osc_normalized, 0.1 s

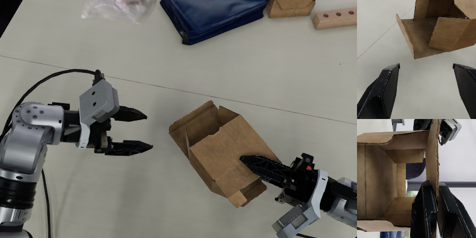R 272 -5 176, 22 98 -2, 0 2 100, 1. L 295 167 154, 32 -85 -42, -90 -41 15, 54. Camera 67 55 688, 44 10 -89, 22 -98 0

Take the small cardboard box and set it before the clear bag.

[-0.040, 0.011, 0.018, 0.002, -0.001, 0.089, 1.00, 0.029, -0.067, 0.050, 0.009, -0.061, -0.125, -0.21]
